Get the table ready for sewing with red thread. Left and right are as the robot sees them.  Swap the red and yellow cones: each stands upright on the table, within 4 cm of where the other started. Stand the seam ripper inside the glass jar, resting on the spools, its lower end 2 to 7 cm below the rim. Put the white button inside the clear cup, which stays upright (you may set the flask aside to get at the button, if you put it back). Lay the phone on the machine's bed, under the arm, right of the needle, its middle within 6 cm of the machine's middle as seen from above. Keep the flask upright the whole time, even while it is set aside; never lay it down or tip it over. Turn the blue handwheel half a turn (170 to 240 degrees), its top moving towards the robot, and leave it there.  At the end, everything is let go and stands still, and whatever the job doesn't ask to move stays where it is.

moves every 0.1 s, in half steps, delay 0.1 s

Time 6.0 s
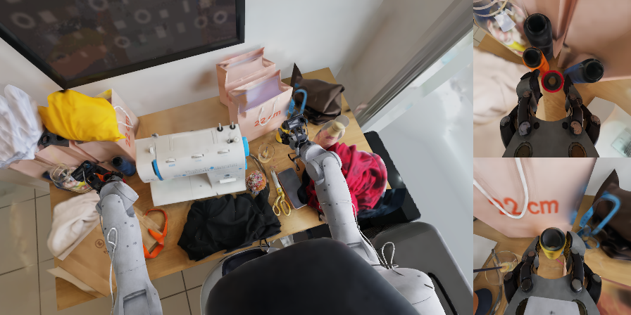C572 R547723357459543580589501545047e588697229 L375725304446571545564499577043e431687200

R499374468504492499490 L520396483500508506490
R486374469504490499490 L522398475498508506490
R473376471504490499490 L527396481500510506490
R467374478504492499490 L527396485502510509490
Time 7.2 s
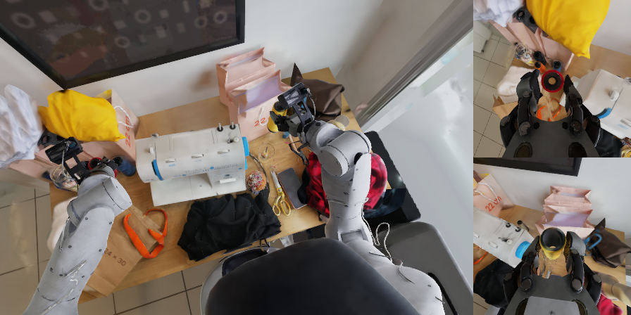C572 R526658341447544572581502558047e581690250 L397667302450566556579508561043e395648198

R426392482506492500490 L554402529503514505490
R420398482506492502490 L560404531503514505490
R420422482505492504490e484444560 L554422529503512505490
R429444485505492504490 L548440527503510503490
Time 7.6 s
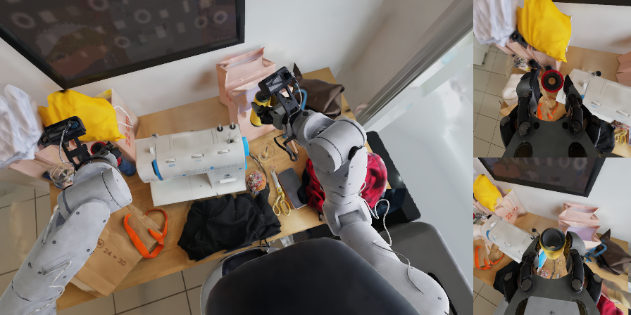C572 R511640337442542570578504562047e578680265 L408650307456565563586509550043e393632205

R437460487504494501490 L547452525502508501490
R455468491e503464532 L533466516502506501490
R448474486501496502490e510462530 L535472517502508501490
R444480492504498501490 L546478522501512498490
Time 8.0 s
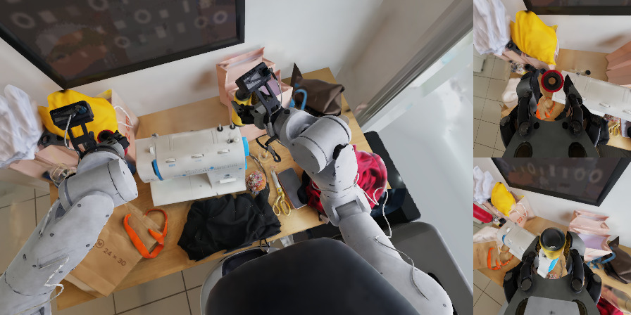C572 R498633334439541568576505565047e574673272 L417642311461564566589509544043e394625211

R431480486504494501490 L557474526501516496490
R449482489e492470520 L540480518501512496490e507476517
R449492489502496501490e501472519 L538490520501512496490e507478512
R444502492504496499490 L541498523499514496490
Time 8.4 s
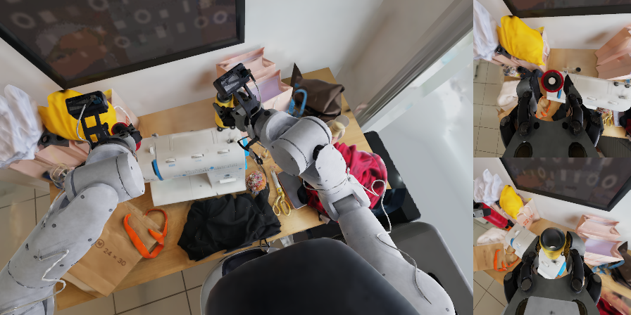C572 R487632331436541566573506568047e572669275 L425640315469566569593506536043e396623215

R429510485504494501490 L553504524497518495490
R449504489 L537502517499512496490
R464522489502496499490e507490506 L531516514500512494490
R467542492503496497490e516498503 L533530516498516493490e501510502
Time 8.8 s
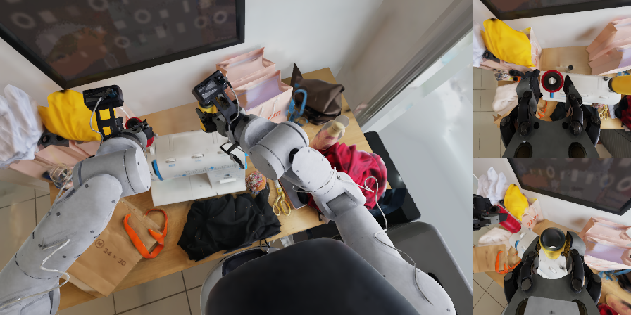C572 R476634329434540564571505570047e569668275 L434641319478567571596504526043e398623218

R470554495502496492490 L535536515496516493490e501510502
R482554497502496494490 L518536510497510495490
R492548498 L510536507499508498490
R501544498503498497490 L507536504499508498490
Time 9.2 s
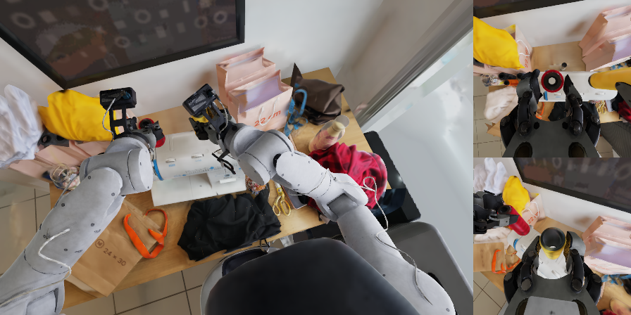C572 R471644328434541563570503572047e571669274 L439648321488570571599500517043e398626218

R502536501504498495490e522506496 L505526504501506498490
R500528500e521500500 L503520503501504498490
R501514502 L504512501
R503508503 L502510501
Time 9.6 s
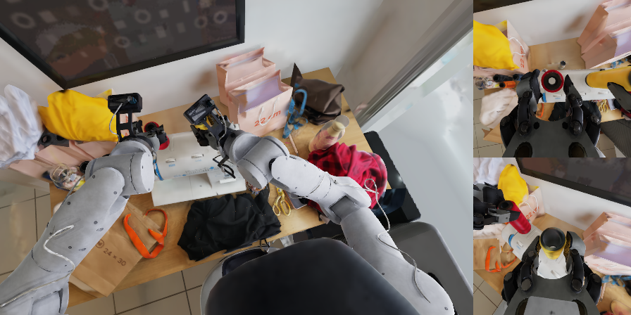C572 R471652327434542562569500573047e574672273 L440654321492570571599499513043e398630217

R503510503 L502508501
R503512503 L500510500
R501510502 L499508502
R502510501 L499508502
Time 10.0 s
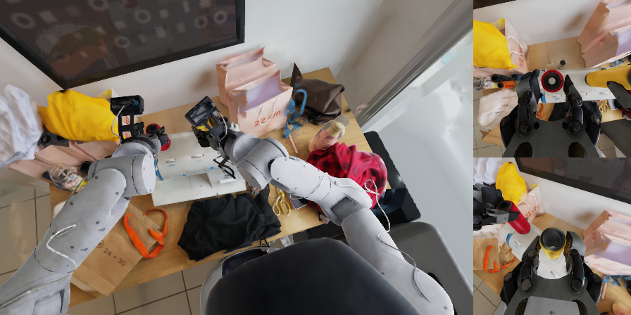C572 R471654327434542562569500573047e575673272 L440656321492570571599499513043e398631217

R501510502 L500508500
R501506502 L500508500
R501504502502500499529 L500504500500500500533
R502504501501500498529 L499500502500500500533
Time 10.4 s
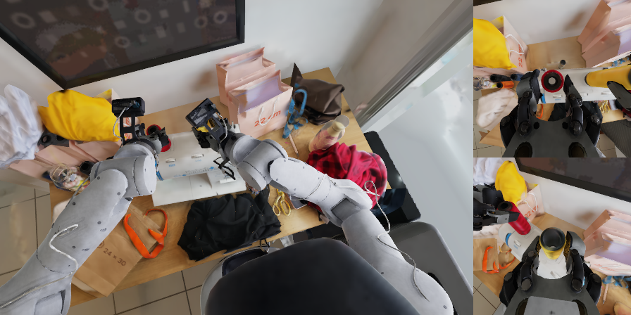C572 R471656327434542562569500573049e575674271 L440658321492570571599499513045e398632216

R502502501501500498526 L499498502500500500529
R503498503502500501508 L499498502500500500510
R501498502
hold
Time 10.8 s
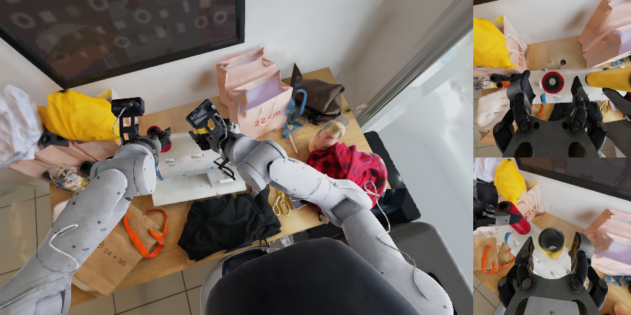C572 R471657327434542562569500573075e576674271 L440658321492571570599499513074e398632216

R501496502
R501496502
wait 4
R515490486
R530480471
R542476465 L502486486
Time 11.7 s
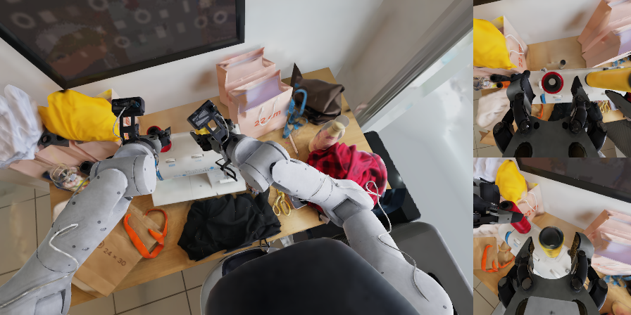C572 R472655325434541562568499573075e577674271 L440658322492570571599499513074e398631216

R546480464500498500500 L505470470
R541490475503490505500 L512454460
R533500487504482507500 L520448456502502501500
R524508497503488505500e544508484 L516462469
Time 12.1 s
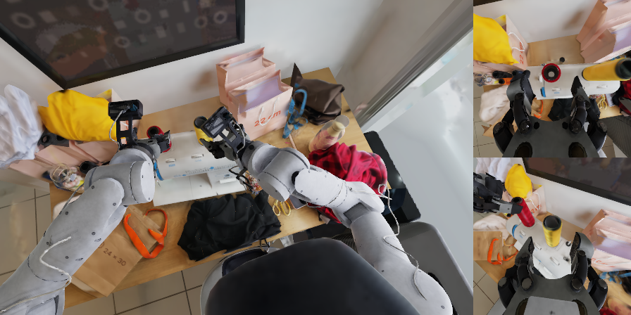C572 R480651319428538558562500578075e587675269 L443650314492571570599499512074e397628215

R529512500505486506500 L534472485498506499500
R536518498506478508500 L555478491494510500500
R540522506505482506500 L558476495496510501500
R539526508505484506500 L558484503498508501500
